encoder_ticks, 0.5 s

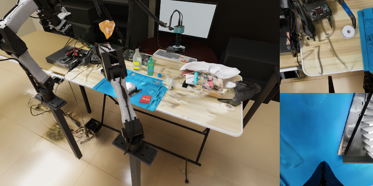R joints 53 142 128 -74 7 70, 308 71 42, 11 -4 -99, -31 -95 1, 2. L joints 11 76 99 -83 6 11, 276 349 317, 49 0 -87, -2 -100 -1, 94. Camera -328 -538 702, 64 39 -66, 52 -85 0
2649,3666,3509,1206,2124,2850,2,2171,2910,3169,1103,2113,2171,94

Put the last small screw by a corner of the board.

2651,3656,3508,1209,2122,2853,0,2171,2910,3169,1103,2113,2171,94
